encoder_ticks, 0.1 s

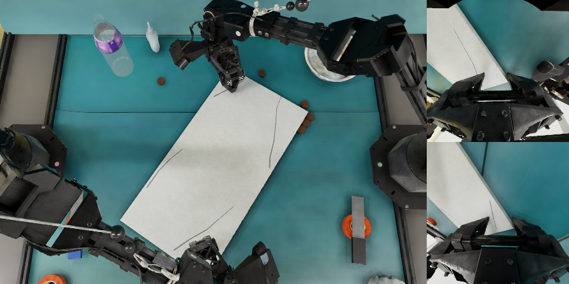R joints -31 49 -31 10 87 -57, 236 -24 22, -28 -13 -95, 88 35 -31, 61. L joints -30 48 -28 10 85 -53, -216 21 21, 27 13 -95, -89 -35 -30, 61. Camera -172 3 792, 29 1 -96, 0 -100 -1
1690,2611,1695,2161,3042,1405,61,1712,2590,1729,2159,3010,1442,61

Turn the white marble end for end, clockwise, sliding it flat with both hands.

1684,2587,1743,2161,3015,1394,61,1708,2574,1768,2157,2989,1435,61
